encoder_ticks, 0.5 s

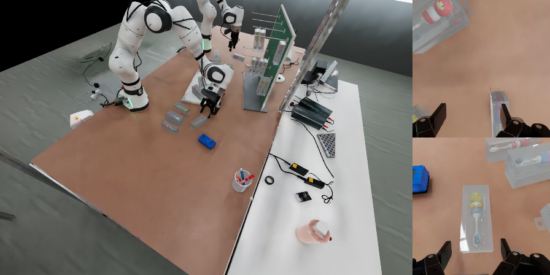R joints 32 34 -8 -111 -24 119 148, 495 -406 45, -18 -55 -82, -96 28 2, 72. L joints 49 -30 -69 -167 -52 144 -144, 318 497 103, 0 1 -100, 12 99 1, 76. Camera 851 -1152 876, -24 55 -80, 88 47 6
2409,2436,1963,782,1773,3403,3732,72,2609,1702,1267,152,1454,3686,414,76

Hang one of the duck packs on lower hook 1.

2421,2441,1938,746,1765,3461,3737,72,2609,1702,1267,152,1454,3686,414,76
